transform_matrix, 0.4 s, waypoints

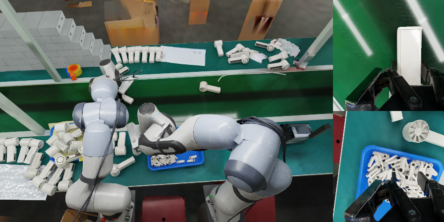R 292 91 157, -2 4 -100, 96 29 -1, 44. L 708 280 22, -4 -14 -99, -85 52 -4, 46. Camera -134 19 1192, 52 -3 -86, -6 -100 -1
right matrix: -0.287 0.958 -0.022 0.292 0.957 0.288 0.043 0.091 0.047 -0.009 -0.999 0.157; gripper: 0.044
left matrix: -0.522 -0.852 -0.041 0.708 -0.841 0.522 -0.144 0.280 0.144 -0.041 -0.989 0.022; gripper: 0.046

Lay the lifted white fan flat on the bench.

right matrix: -0.286 0.958 -0.019 0.292 0.957 0.287 0.042 0.090 0.046 -0.006 -0.999 0.158
left matrix: -0.518 -0.854 -0.043 0.709 -0.844 0.519 -0.138 0.283 0.140 -0.036 -0.990 0.024; gripper: 0.000
